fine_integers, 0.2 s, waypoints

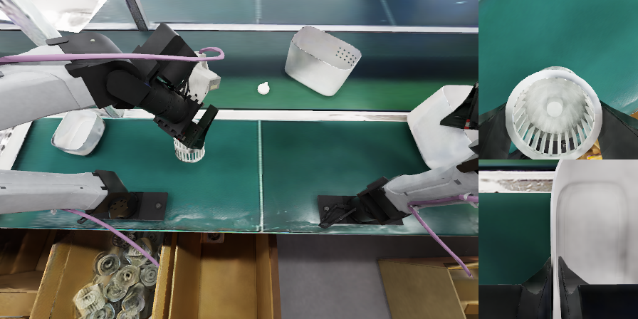R 210 -516 136, 63 4 -78, 1 -100 -4, 5. L 156 132 135, 25 -28 -93, -62 -78 7, 75. Camera -87 2 567, 38 1 -92, 2 -100 -1
20960,-51634,13571,-29204,47,-10257,520,15628,13155,13480,27547,-9336,4954,7468

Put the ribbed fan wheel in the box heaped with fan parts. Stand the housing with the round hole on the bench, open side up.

18496,-50629,13636,-29352,34,-11033,0,14780,16880,13018,28236,-8588,4396,6204
